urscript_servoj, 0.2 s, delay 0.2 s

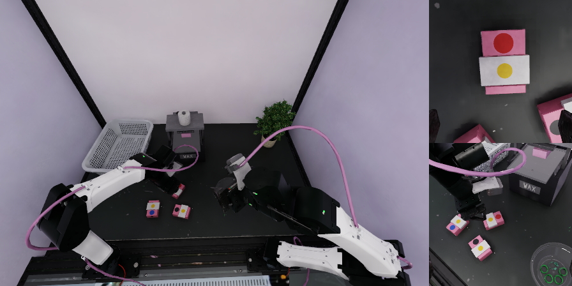R joints 65 52 79 -61 20 20, 152 -110 360, 64 56 -53, 61 -79 -9, 91. L joints -34 94 70 -52 1 1, 284 113 100, 19 -15 -97, -57 -82 2, 81. Camera -113 -54 847, 65 -4 -76, -4 -100 2
servoj([1.1285, 0.9012, 1.3801, -1.0673, 0.3411, 0.3423]) # right
rq_move(0) # right
servoj([-0.5904, 1.6325, 1.2150, -0.9102, 0.0197, 0.0163]) # left
rq_move(30) # left

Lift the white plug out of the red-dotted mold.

servoj([-0.6068, 1.7117, 1.2324, -0.8670, -0.0013, -0.0419]) # left
rq_move(31) # left
